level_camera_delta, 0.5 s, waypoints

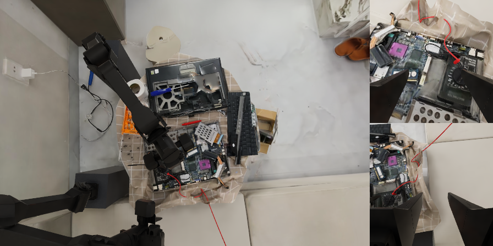R -85 663 -233, 50 86 -1, -2 0 -100, 41. L -40 770 -29, 28 81 -51, -88 0 -48, 86. Camera 849, 0 99 15, 100 0 0

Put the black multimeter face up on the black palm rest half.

R500500500500500500501 L447497484512538503499
